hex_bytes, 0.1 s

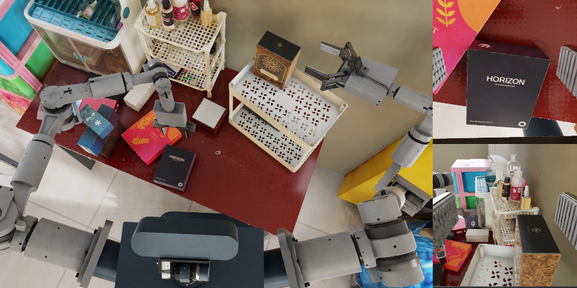R 258 779 514, -83 13 54, 54 -3 84, 74. L -147 1193 460, 1 100 -7, 99 -2 -14, 80. Camera 1334, 0 94 33, 100 0 0

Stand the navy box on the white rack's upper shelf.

8008008008008008000E57DD88784E80381A882004
